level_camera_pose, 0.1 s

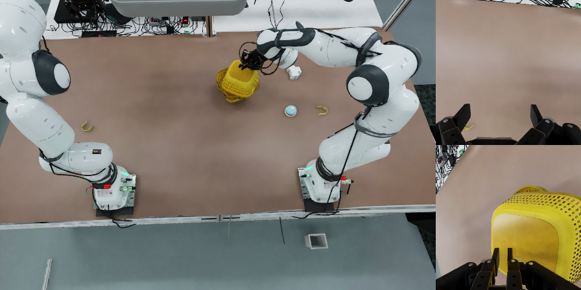R 119 965 824, -59 79 15, 75 61 -27, 15. L -566 765 917, 2 100 4, 99 -2 11, 88. Camera 1197, -1 93 37, 100 1 0
R530741456441579515575561473015 L359691479502600504599498511088

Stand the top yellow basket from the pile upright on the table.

R542741452432570523566572477018
